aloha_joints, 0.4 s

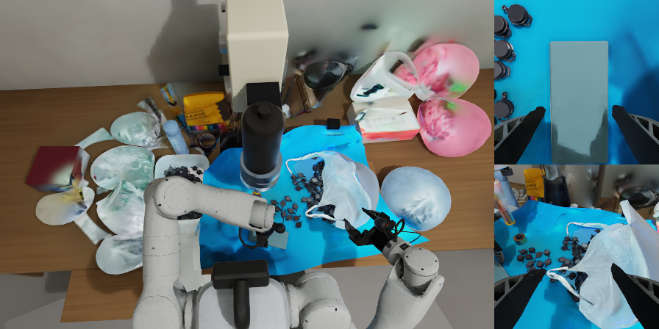R joints -130 -63 167 -129 17 49 81, 262 -399 225, 76 32 -57, 39 -92 -1, 82. L joints -21 -90 37 -107 -90 38 -10, 255 -107 31, -4 -17 -98, -96 28 -1, 82. Camera 22 -23 1155, 44 -1 -90, -5 -100 -1
[-0.364, -1.577, 0.650, -1.865, -1.564, 0.671, -0.177, 1.00, -2.270, -1.093, 2.907, -2.249, 0.291, 0.852, 1.420, 1.00]

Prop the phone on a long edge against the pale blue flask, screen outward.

[-0.320, -1.594, 0.674, -1.846, -1.550, 0.653, -0.158, 0.96, -2.270, -1.093, 2.907, -2.249, 0.291, 0.852, 1.420, 1.00]
